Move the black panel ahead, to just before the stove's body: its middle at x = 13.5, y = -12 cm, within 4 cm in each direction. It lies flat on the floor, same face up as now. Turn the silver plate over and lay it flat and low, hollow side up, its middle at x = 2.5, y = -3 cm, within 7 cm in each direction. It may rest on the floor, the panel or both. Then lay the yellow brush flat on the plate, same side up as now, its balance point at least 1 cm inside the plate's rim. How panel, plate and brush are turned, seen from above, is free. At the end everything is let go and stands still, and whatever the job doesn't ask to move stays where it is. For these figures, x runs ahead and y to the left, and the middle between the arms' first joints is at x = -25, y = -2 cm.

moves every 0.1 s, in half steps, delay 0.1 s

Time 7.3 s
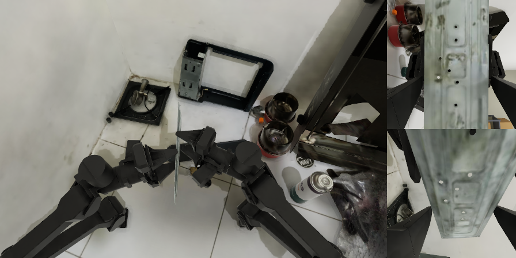C561 R487637318410502545498400500075 L489636306594501533501400499086

hold
hold
L500502500500502500478
L500502500500502500478
L500500500500500500488
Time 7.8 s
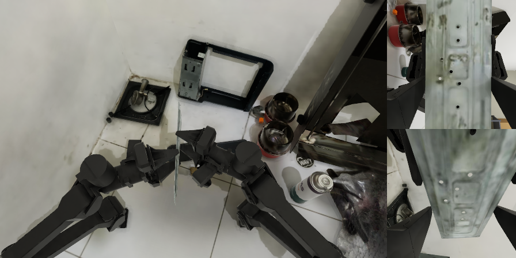C561 R487637318411501545499400500075 L489636306594501533501400499077

L500498500500500500489
L500498500502500499490
L500498500502500499490
R500498500500500500514
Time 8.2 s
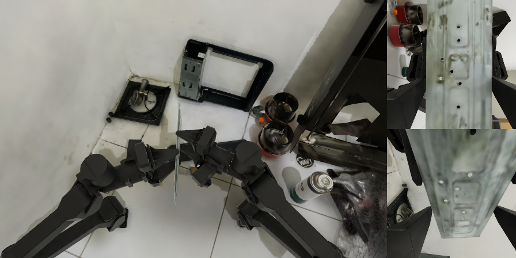C561 R487637318411501545499400500075 L490636306594501533502400499076

R500496500500500500512
R502496499500500500508
hold
R516498521500510500500 L495502516498494501490
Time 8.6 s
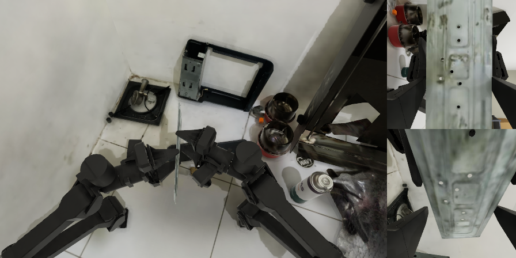C561 R487637318411502545498400501085 L490636306594501533501400498076

R530496542500520500500 L490506536497486502490
R532526574480530490500 L484510551495478504490
R528558592460534481500 L480512556494476505490
R522582587448532475500 L474514558494476505490
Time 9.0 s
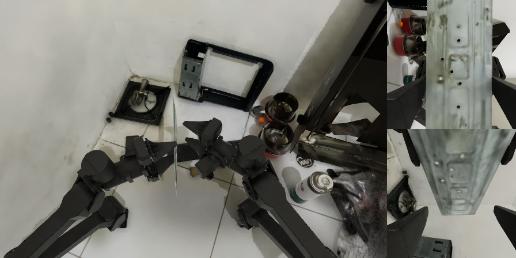C561 R492639328418509557495400508085 L487637314590503543503400501076

R518592575444530473500 L471512558494476505490
R518598559442526471500 L474512548494478505490
R522602551442526471500 L478508540495482504490
R528604539444526470500 L487506523498490501490
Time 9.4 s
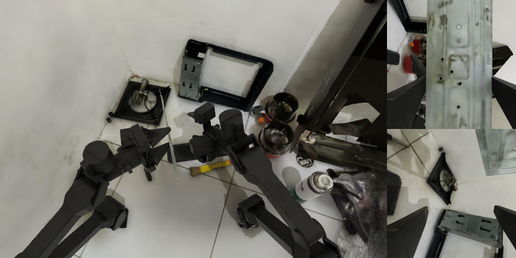C561 R496659342436549560482415549085 L482640325582509556506400506076

R532600531445526469500 L496502508
R542596521445526469500
R544594514444526467500
R548590503446524466500
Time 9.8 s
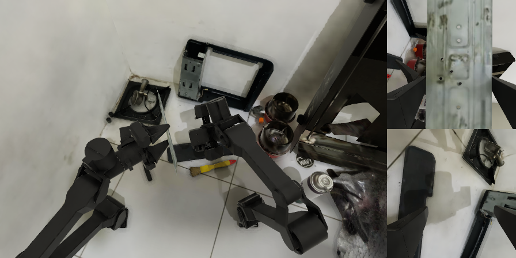C561 R504681347463584540478451584085 L481641327580510559507401508076

R550586496447524465500
R553578487449522464500
R553570484449520464500
R543550484461514472500
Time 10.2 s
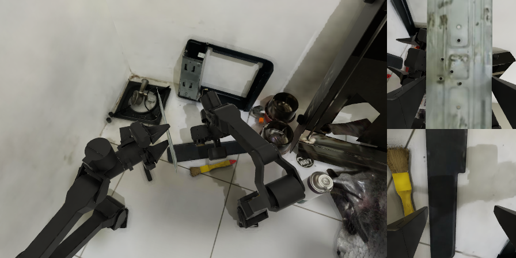C561 R513696345488598514483484597085 L481642327580510559507401508076

R533534487473510478500
R514516495487506490500
R504504499
hold
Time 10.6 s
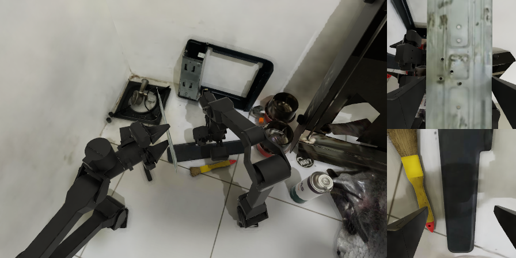C561 R518702343501600497489503599085 L481642327580510559507401508076

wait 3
R494524502502498499500
R490544503502496499500
R491552502500496500495
R494544499500496500495
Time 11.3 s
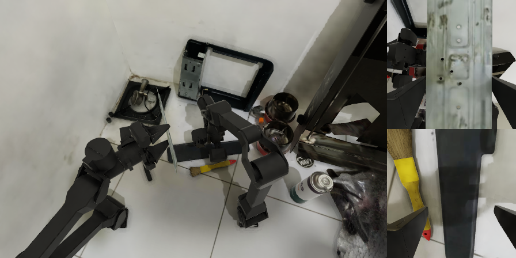C561 R517707343501600498487502599084 L481642327580510559507401508076

R497538500500498500495
R499534498
R500520500500500500468
R502506499500500500472
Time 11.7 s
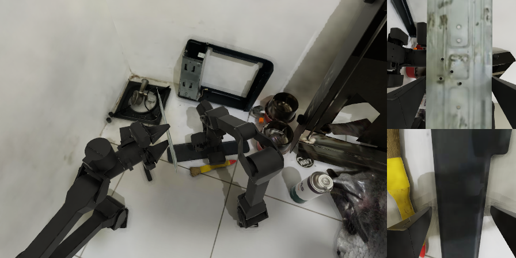C561 R516714343501600498486502599069 L481642327580510559507401508076

R500500500500500500484
R500500500500500500490
R501500502502500499491
R500500500500500500491
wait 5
R501486517
R501470534
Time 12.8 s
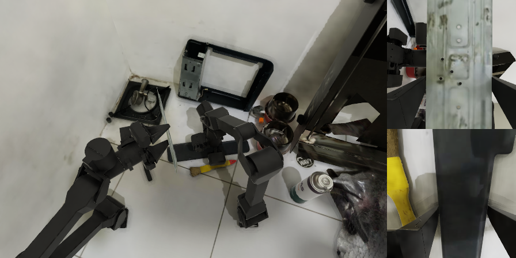C561 R516714344501600498486502599058 L481642327580510559507401508076

R498470570502508499490
R496482589500516500490
R500492601500520500490
R503498602500520500490
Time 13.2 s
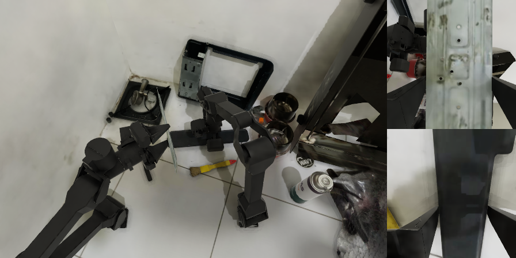C561 R516710358501600498493502600058 L481642327580510559507401508076

R506506579500514500490
R504510558500510500490
R503518536
R501522527
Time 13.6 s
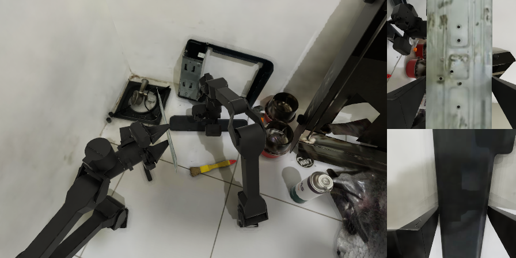C561 R517712373501600497503503600058 L481642327580510559507401508076

R500514513
R499504506
hold
hold
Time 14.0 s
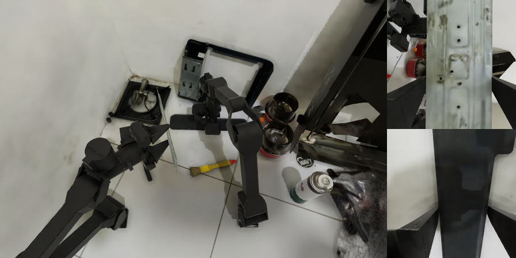C561 R517714374501600497503503600058 L481642327580510559507401508076

hold
R500500503501500502516
R500500500500500500516
R500500500500500500512
hold
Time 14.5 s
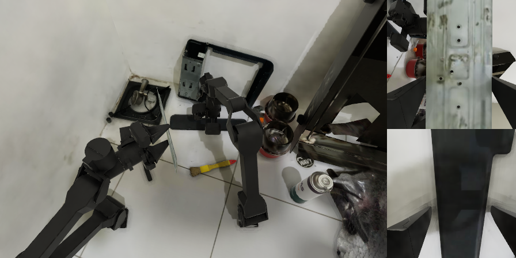C561 R517714375501600497503503600074 L481642327580510559507401508076

hold
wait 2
R504476499 L502512509505500514490
R508454497 L505522519512502529490
R509428470502496499500 L507542535522504551490
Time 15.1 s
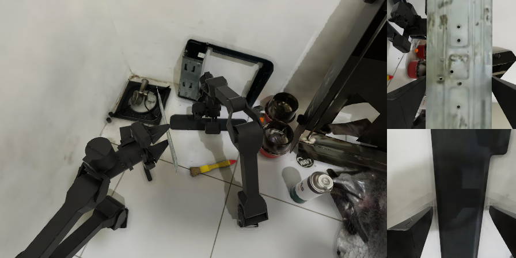C561 R517711375501600498503502600073 L481642328580512559512401505076

R509416437500490500500 L510554545527508568490
R506432404500484500500 L508564547529516574490
R507454385500480500500 L504568545526522573490
R510478376500478500495 L503570540525528572490
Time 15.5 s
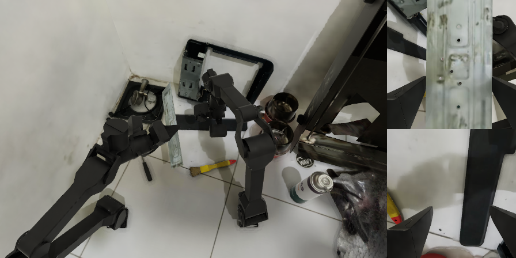C561 R519697361501600498495503600073 L483655336573538556554417486076

R513484376500478500495 L501572537525534572490
R520498378500478500500 L499574534523540568490
R524508380500478500500 L495576532519544564490
R520512408500484500500 L492576526517552561490
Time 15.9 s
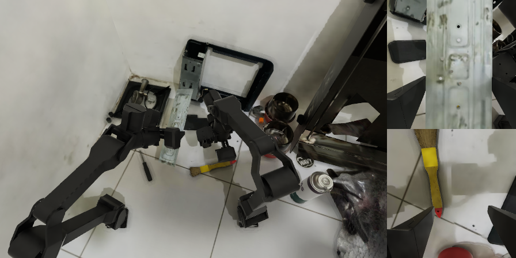C561 R522694336501600498480502598068 L483670342563563545578454457076

R514512436500490500500 L490576523513556559490
R507506469 L488576517509560554490
R503502490 L485578514508564549490
L485578509504568545490
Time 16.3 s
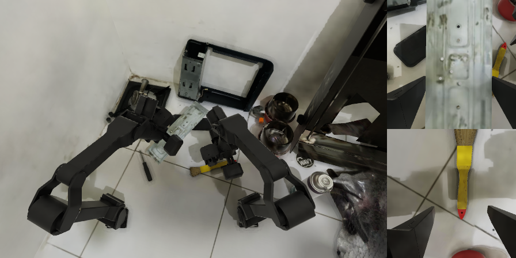C561 R525695325501600498473502596068 L480685345550582527564486424076

L482578506502572542490
L490570503499562531490
L498564501499552521490
L511554501497532512490
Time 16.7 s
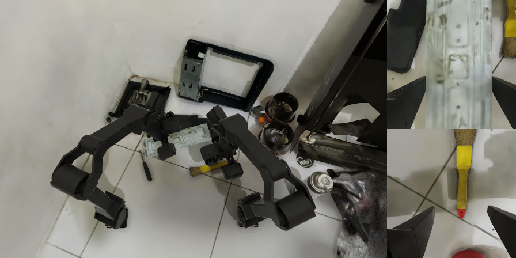C561 R525695325501600498473502596068 L477700346537593507525497403076

L518548501498520507490
L527540502498508501490
L530538499
L529534498
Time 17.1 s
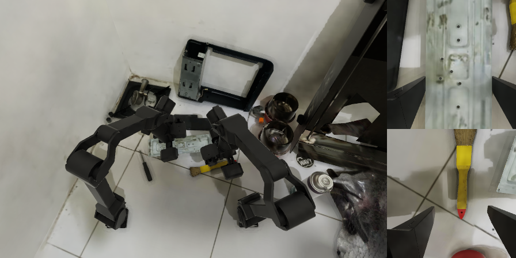C561 R525695325501600498473502596068 L481709345534594501512497401076

L526532498
L514520499
L504506499
hold
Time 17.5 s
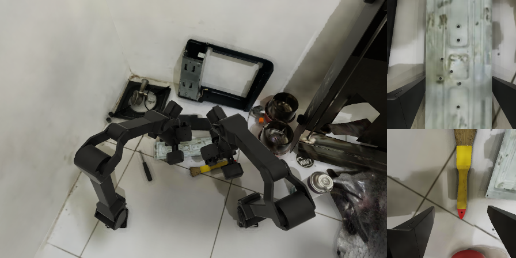C561 R525695325501600498473502596068 L485714345534594501512497401076

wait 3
L500502497500500500514
L499500498500500500511
L499500496500500500509
hold
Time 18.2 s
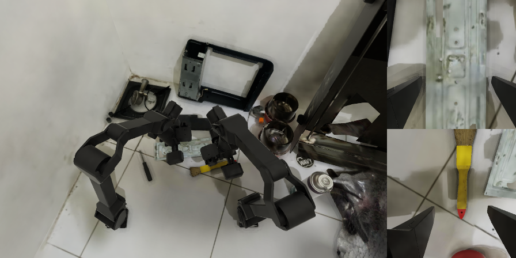C561 R525695325501600498473502596068 L485714345534594501512497401087

R480516500500500500494 L500476497
R460534503500500500494 L501450502
R440552498500502500494 L466426509501490502500
R428560492501504502495 L428416515500480503500
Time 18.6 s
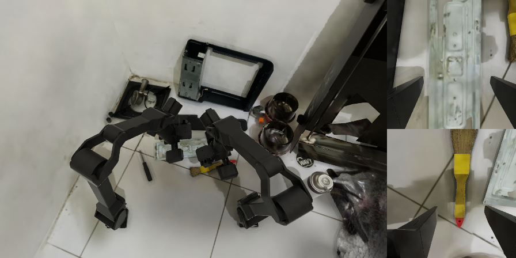C561 R519700325501600499473502596059 L484708345534594501513497401085

R441556490500504500493 L397424517500472503500
R461548492 L385440511500468500500
R484542495500500500492 L378448496500466500500
R496538495 L378450486498464501500
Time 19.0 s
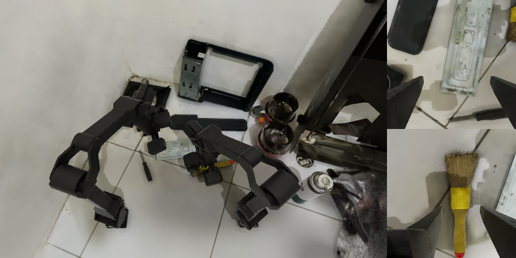C561 R510710323502600499475502597048 L464693348532595508532497405085

R501522502500500500466 L384450471498464501500
R501508502500502500471 L387452462500464503500
R498500501501502502481 L415462462500472503500
R500500500500500500493 L441474467498480501500
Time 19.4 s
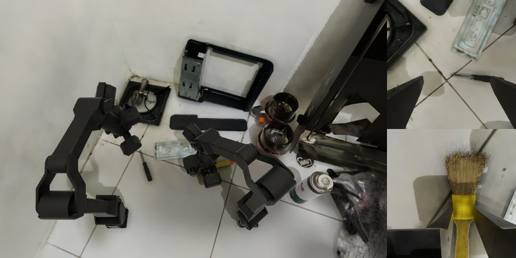C561 R509714323502600499475502597021 L442683343528595515555497416085

R500500500500500500493 L474488482500490500500
R500500500500500500493 L491496495
hold
hold
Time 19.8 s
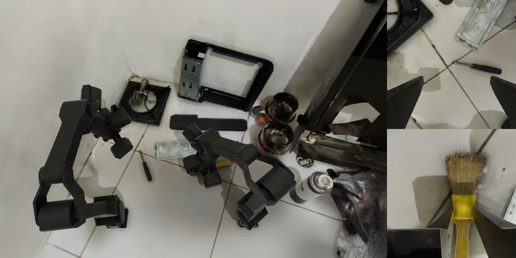C561 R509714323501600499475502597021 L436680340527595516560497420085

hold
R497474502
R496448505
R466442531500504500490
R437452556500510500490
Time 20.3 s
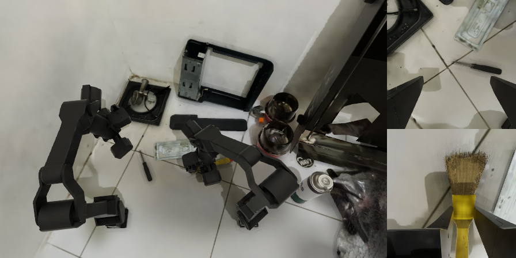C561 R508708324502600498475502597021 L436680340527595517560497420085

R411472574501512502490
R404490575500512500490
R412506566500512500490
R422514556500510500490
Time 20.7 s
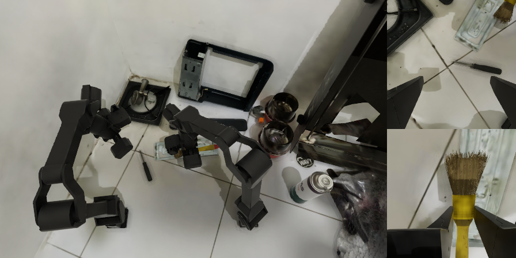C561 R491704338501600499483501598021 L436680340527595516560497420085

R450524534500506500490
R474530518
R491536505
R497536502
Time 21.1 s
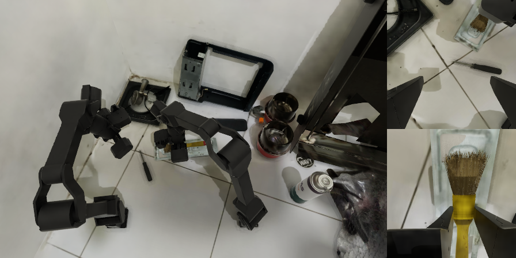C561 R482709344502600498487502599021 L436680340527595516560497420085

R500522497
R502508499
hold
hold
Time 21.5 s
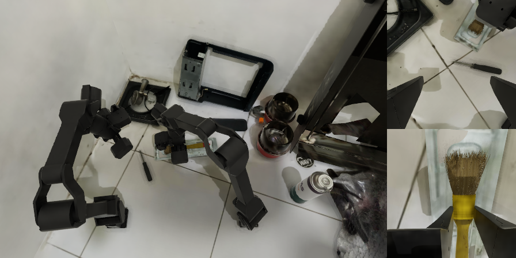C561 R482713344502600498487502599021 L436680340527595516560497420085

hold
R500498500500500500521
R500498500500502500522
R500500500500500500515
hold
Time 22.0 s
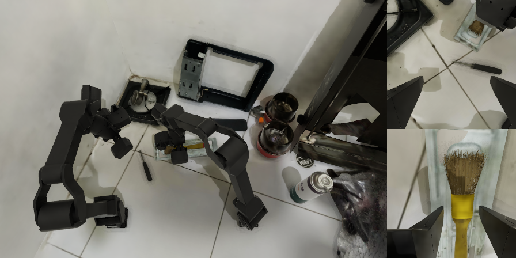C561 R482713344502600498487502599043 L436680340527595516560497420085

hold
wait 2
R500470500
R500442500
R527404499
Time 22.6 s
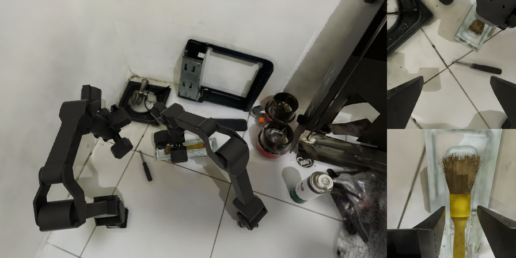C561 R482710345502600499487501599041 L436680340527595516560497420085

R556388497
R559406495
R548434490
R524470494
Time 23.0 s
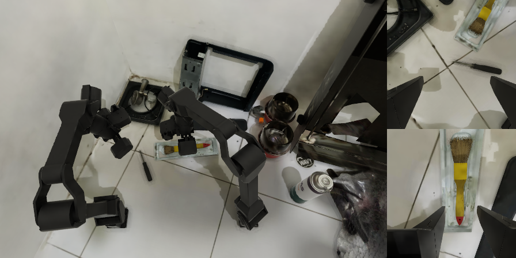C561 R491691344502600498487502599041 L436680340527595516560497420085

R509488498
hold
hold
hold
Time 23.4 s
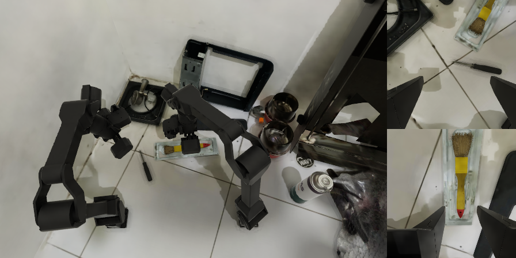C561 R493688344502600498487502599041 L436680340527595516560497420085

hold
hold
hold
hold
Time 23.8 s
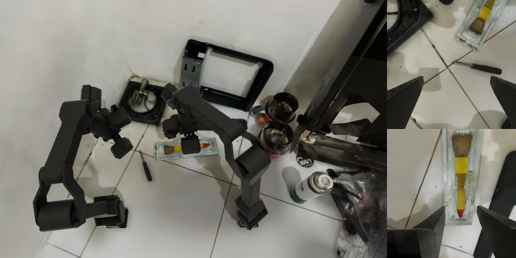C561 R493688344502600498487502599041 L436680340527595516560497420085

hold
hold
hold
hold
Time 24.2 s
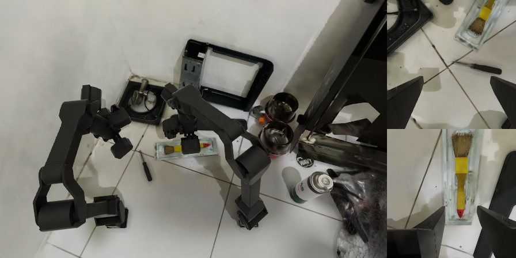C561 R493688344502600498487502599041 L436680340527595516560497420085

hold
hold
hold
hold
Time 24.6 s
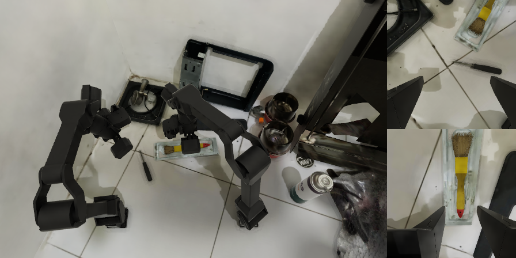C561 R493688344502600498487502599041 L436680340527595516560497420085

done
